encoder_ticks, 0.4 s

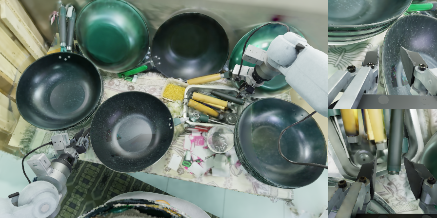R joints -135 -56 83 66 49 -30 -58, 598 -221 123, 3 16 -99, 97 -24 -1, 35. L joints 146 -20 -59 -139 -81 -25 -32, 335 328 125, 84 1 -54, 23 -92 33, 27. Camera 131 -7 939, 39 7 -92, 19 -98 0
507,1406,2996,2796,2602,1711,1386,35,3711,1824,1381,470,1123,1764,1681,27

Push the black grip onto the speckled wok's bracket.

489,1391,2995,2771,2606,1718,1395,35,3709,1825,1396,476,1122,1749,1686,26
